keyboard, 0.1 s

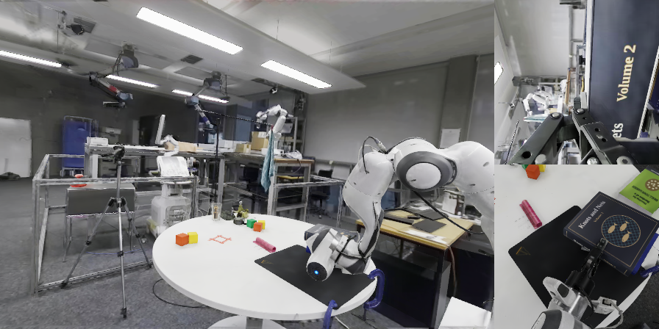R 434 408 1086, 48 0 88, 2 100 -1, 49. Camera 549, 1 7 100, 100 -8 0

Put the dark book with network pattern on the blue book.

> x21
